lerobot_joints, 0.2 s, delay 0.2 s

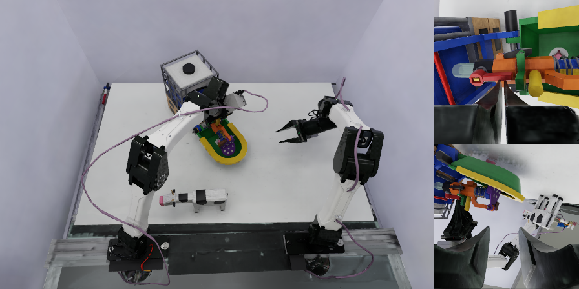R joints -9 119 90 -67 -50 53, 373 -220 139, 8 76 -64, -89 -24 -39, 36. L joints -35 122 114 -45 -6 39, 464 45 164, 56 -24 -79, -81 -39 -44, 0. Camera -169 60 981, 52 -3 -86, -3 -100 2
{"right_j1.pos": -9.4, "right_j2.pos": 119.1, "right_j3.pos": 89.8, "right_j4.pos": -66.7, "right_j5.pos": -50.1, "right_j6.pos": 53.3, "right_grip.pos": 39, "left_j1.pos": -34.9, "left_j2.pos": 122.1, "left_j3.pos": 113.7, "left_j4.pos": -45.0, "left_j5.pos": -6.2, "left_j6.pos": 39.0, "left_grip.pos": 0}

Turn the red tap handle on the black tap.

{"right_j1.pos": -2.1, "right_j2.pos": 112.9, "right_j3.pos": 85.2, "right_j4.pos": -63.2, "right_j5.pos": -46.5, "right_j6.pos": 43.3, "right_grip.pos": 46, "left_j1.pos": -34.0, "left_j2.pos": 115.9, "left_j3.pos": 107.3, "left_j4.pos": -45.2, "left_j5.pos": -6.3, "left_j6.pos": 39.0, "left_grip.pos": 0}
